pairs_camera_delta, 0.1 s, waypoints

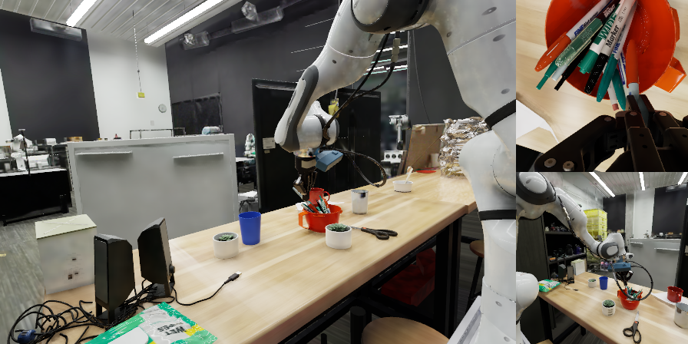R 177 92 958, 7 93 37, -63 33 -70, 8. Camera 351, -5 -99 -13

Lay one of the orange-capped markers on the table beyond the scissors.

position x=+6 y=-47 z=-6 rotation rx=-0.1 ry=+1.1 rz=+0.2 grip=-8
